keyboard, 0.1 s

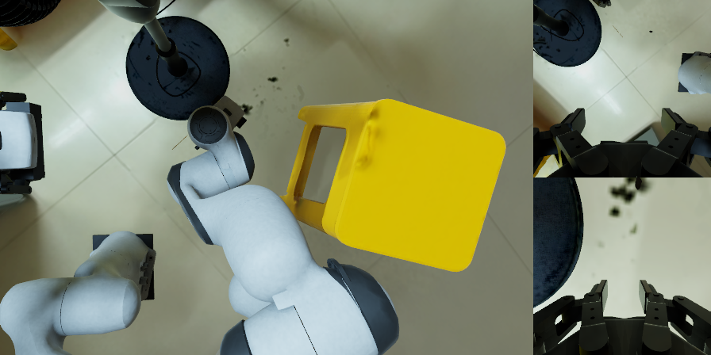R -39 966 37, -2 100 -2, 75 0 -66, 36. L -306 582 6, 0 100 -2, 1 -2 -100, 85. Camera 1033, 12 99 -8, 99 -12 0

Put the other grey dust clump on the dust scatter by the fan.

R> a17 s21 q3 z5
